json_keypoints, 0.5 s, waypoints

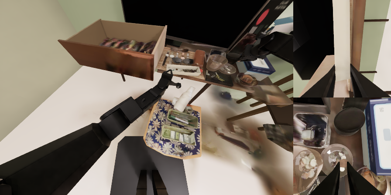R 707 -590 102, 46 -17 -87, -33 -94 1, 15. L 672 -142 22, 89 -46 0, 0 1 -100, 30. Base. Camera 219 25 437, 51 0 -86, 0 -100 0
{"right": {"points": [652.5, -570.4, 207.1, 713.2, -573.9, 102.1, 701.6, -606.9, 102.4]}, "left": {"points": [565.7, -86.3, 22.8, 672.2, -141.4, -2.7, 672.3, -141.7, 47.1]}, "base": [0.0, 0.0, 0.000]}

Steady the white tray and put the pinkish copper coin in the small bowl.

{"right": {"points": [653.6, -569.2, 146.9, 712.4, -575.1, 41.4, 702.5, -603.3, 41.7]}, "left": {"points": [564.7, -87.5, 20.8, 671.2, -142.8, -0.6, 671.3, -142.8, 41.5]}}
